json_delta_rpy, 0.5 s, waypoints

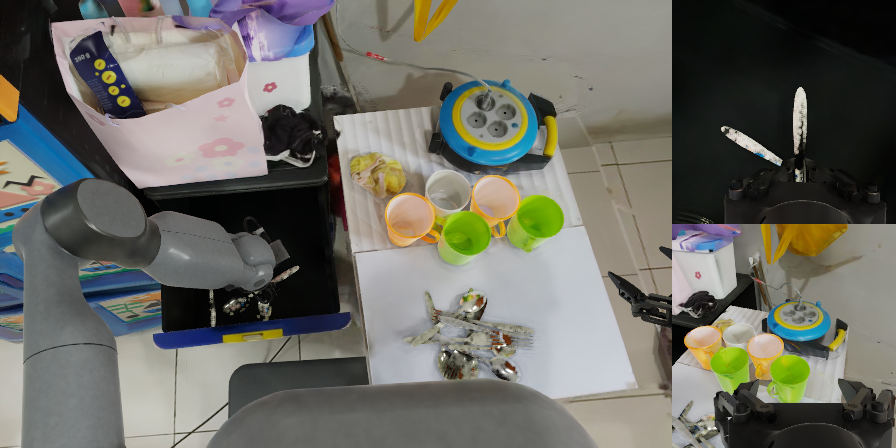R 296 -465 246, 76 27 -59, 35 -94 2, 89. L 417 118 -210, 13 -4 -99, -87 -49 -10, 11. Camera 102 -17 976, 36 -2 -93, -6 -100 0

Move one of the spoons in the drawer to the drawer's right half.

{"left": {"position": {"x": -4.5, "y": -2.3, "z": 29.2}, "rotation": {"roll": 5.5, "pitch": 0.4, "yaw": -42.4}, "grip": 0.00}}
